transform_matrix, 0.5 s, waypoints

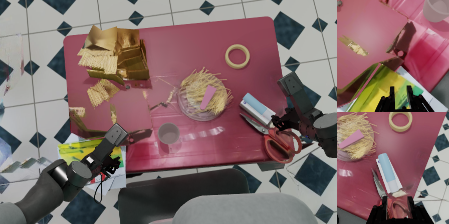R 316 -286 125, 40 15 -90, 35 -94 0, 37. L 283 206 18, 28 -33 -90, -77 -64 0, 23. Camera 104 65 1286, 22 -3 -97, -14 -99 0
right matrix: 0.848 0.349 0.398 0.316 0.315 -0.937 0.150 -0.286 0.426 -0.002 -0.905 0.125; gripper: 0.037
left matrix: 0.574 -0.770 0.278 0.283 -0.696 -0.638 -0.330 0.206 0.431 -0.004 -0.902 0.018; gripper: 0.023

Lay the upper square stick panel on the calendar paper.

right matrix: 0.849 0.349 0.397 0.316 0.314 -0.937 0.151 -0.286 0.425 -0.003 -0.905 0.125; gripper: 0.038
left matrix: 0.576 -0.769 0.277 0.283 -0.695 -0.639 -0.330 0.206 0.431 -0.003 -0.902 0.019; gripper: 0.038
